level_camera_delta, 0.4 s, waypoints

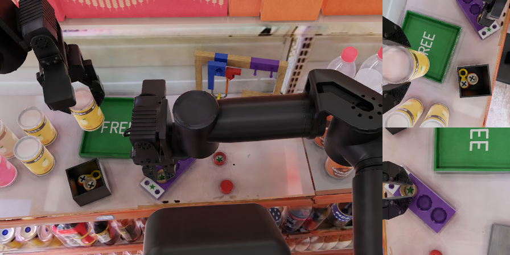R -100 818 336, 1 100 0, 100 -1 -2, 20. L -269 712 462, 1 100 -1, -96 1 -28, 60. Camera 852, -3 87 49, 100 4 0

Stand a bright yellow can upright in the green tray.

R500505499500500500499 L514525557500504501485
